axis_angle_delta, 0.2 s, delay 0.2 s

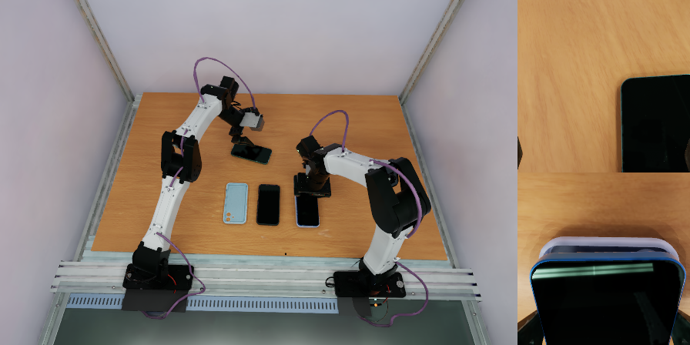R 283 -142 30, 5 10 -99, 1 -100 -10, 71. L 500 40 77, -2 -68 -73, -93 28 -23, 91. Camera -197 4 928, 53 2 -85, 3 -100 0

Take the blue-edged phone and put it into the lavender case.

right position: -0.7 -1.4 -0.4; rotation: -0.97 0.21 -0.15 6.8; gripper: 6.0
left position: -0.2 -0.2 0.2; rotation: -0.83 0.37 -0.42 1.1; gripper: 9.2
